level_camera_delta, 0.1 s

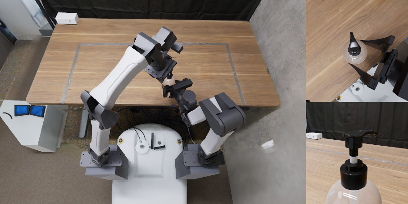R 99 773 511, -40 3 92, 92 1 40, 74. L 30 612 430, 28 90 33, 76 0 -65, 42. Camera 868, 1 89 46, 100 -2 0

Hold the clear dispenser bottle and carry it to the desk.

R494496505500499500459 L500501501500500500501
